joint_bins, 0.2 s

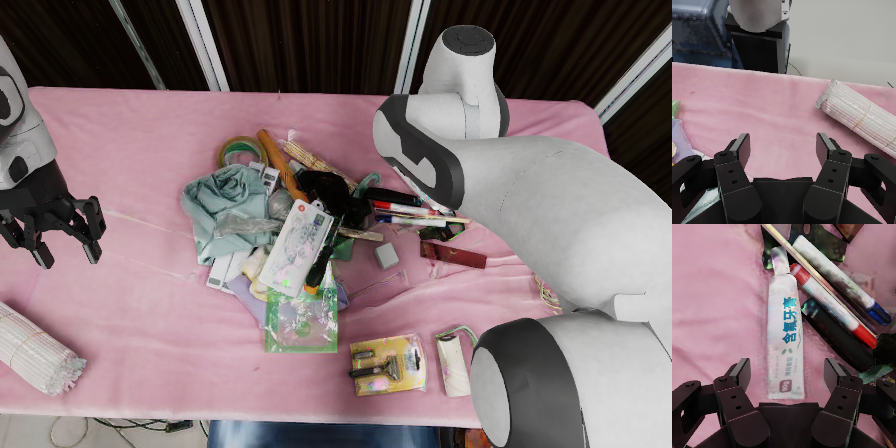R joints 8 43 1 -87 -1 130 107, 702 -141 84, -1 0 -100, -60 80 0, 66. L joints 13 12 6 -113 3 90 142, 407 409 233, -56 -12 -82, -20 98 0, 59. Camera 252 5 859, 36 2 -93, 8 -100 1

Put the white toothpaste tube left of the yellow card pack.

128 128 128 128 128 128 128 197 128 128 128 128 128 128 128 179
